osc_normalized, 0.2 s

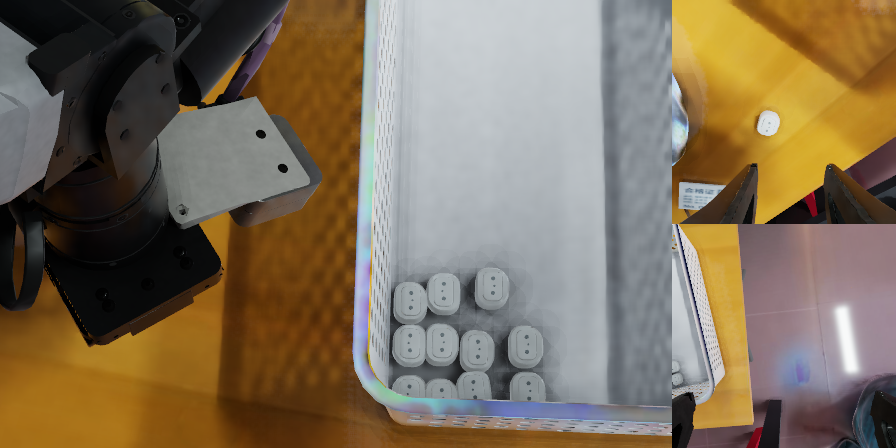R 273 -270 300, 45 1 -89, 2 -100 0, 90. L 203 157 92, -5 2 -100, -67 -74 2, 34. Camera 25 -6 770, 33 10 -94, 29 -96 0

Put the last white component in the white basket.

[0.000, 0.000, 0.000, 0.000, 0.000, 0.000, -1.00, -0.070, 0.100, -0.169, 0.006, 0.019, -0.192, 0.23]
